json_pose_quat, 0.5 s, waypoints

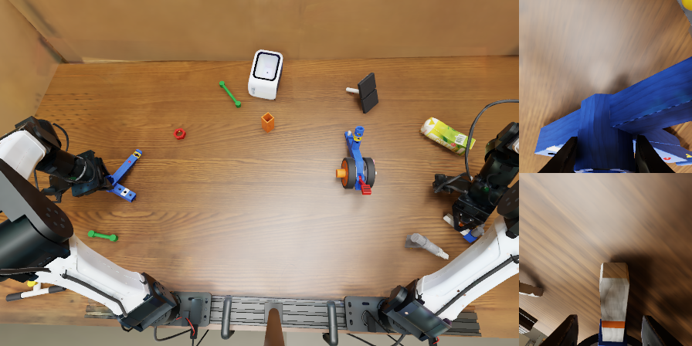R 208 -459 29, -50 5 -87, 58 -72 -38, 41. L 300 453 61, 9 -10 -99, 93 36 5, 33. Camera 42 6 748, 38 5 -92, 2 -100 -5
{"right": {"position": [0.208, -0.459, 0.029], "rotation": [0.118, -0.899, -0.352, 0.231], "gripper": 0.041}, "left": {"position": [0.300, 0.453, 0.061], "rotation": [0.065, 0.568, 0.821, -0.014], "gripper": 0.033}}

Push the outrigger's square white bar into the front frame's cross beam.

{"right": {"position": [0.209, -0.465, 0.042], "rotation": [0.097, -0.903, -0.354, 0.224], "gripper": 0.040}, "left": {"position": [0.299, 0.453, 0.061], "rotation": [0.066, 0.567, 0.821, -0.014], "gripper": 0.012}}
